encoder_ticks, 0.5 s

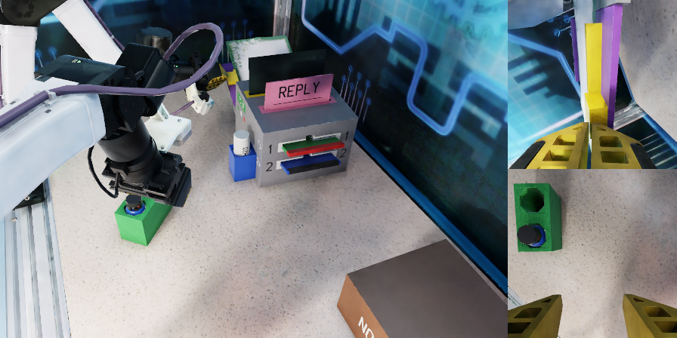R joints 48 87 83 -67 1 0, 226 -56 198, 23 25 -94, 75 -67 1, 43. L joints 11 107 42 53 11 116, 485 362 117, 98 -2 -22, -19 40 -90, 0. Camera 160 -514 658, 32 67 -67, 91 -41 3
2591,3035,2998,1289,2056,2053,43,2171,3265,2522,2646,2178,3363,0

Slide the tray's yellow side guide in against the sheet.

2591,3035,2998,1289,2056,2053,44,2190,3142,2377,2649,2194,3351,0
